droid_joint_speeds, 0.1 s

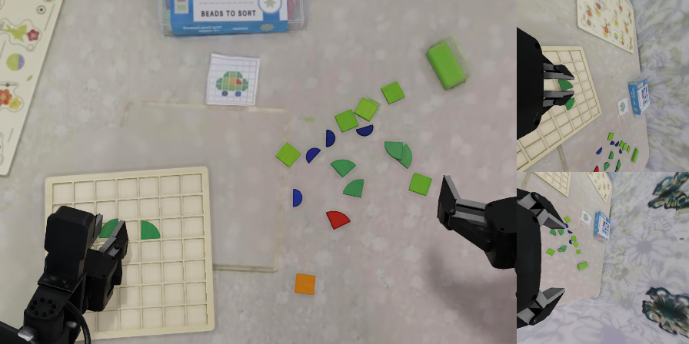R joints 21 -10 -10 -161 -20 80 -1, 358 -222 225, 80 14 -58, 17 -99 -1, 107. L joints 35 36 -3 -132 33 41 13, 313 232 43, 68 -18 -71, -26 -96 -1, 24. Camera 154 34 1085, 22 0 -97, 1 -100 0

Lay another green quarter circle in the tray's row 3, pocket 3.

[0.00, 0.00, 0.00, 0.00, 0.00, 0.00, 0.00, 0.00, 0.02, -0.08, -0.01, 0.05, -0.11, -0.04, -0.03, 0.85]
